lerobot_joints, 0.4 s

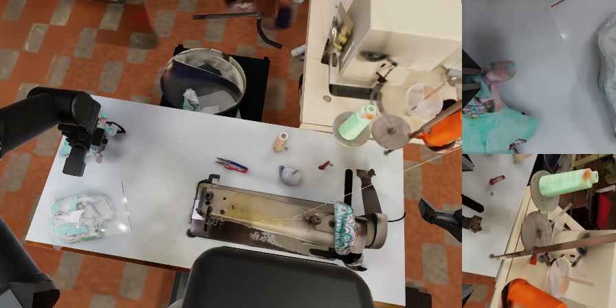R joints 23 -19 -41 -132 2 54 65, 353 -433 264, 74 32 -60, 38 -92 -2, 107. L joints -84 56 -129 -65 -66 -46 -16, 380 525 67, 0 21 -98, -2 98 21, 9. Camera 158 43 944, 29 5 -95, 17 -99 0
{"right_j1.pos": 22.6, "right_j2.pos": -19.3, "right_j3.pos": -41.2, "right_j4.pos": -131.6, "right_j5.pos": 2.3, "right_j6.pos": 54.2, "right_j7.pos": 64.9, "right_grip.pos": 100, "left_j1.pos": -84.1, "left_j2.pos": 55.8, "left_j3.pos": -129.4, "left_j4.pos": -65.0, "left_j5.pos": -65.9, "left_j6.pos": -46.4, "left_j7.pos": -15.5, "left_grip.pos": 9}

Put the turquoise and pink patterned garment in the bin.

{"right_j1.pos": 22.6, "right_j2.pos": -19.3, "right_j3.pos": -41.2, "right_j4.pos": -131.6, "right_j5.pos": 2.3, "right_j6.pos": 54.2, "right_j7.pos": 64.9, "right_grip.pos": 100, "left_j1.pos": -102.8, "left_j2.pos": 69.2, "left_j3.pos": -127.3, "left_j4.pos": -74.8, "left_j5.pos": -68.3, "left_j6.pos": -59.9, "left_j7.pos": -20.0, "left_grip.pos": 0}
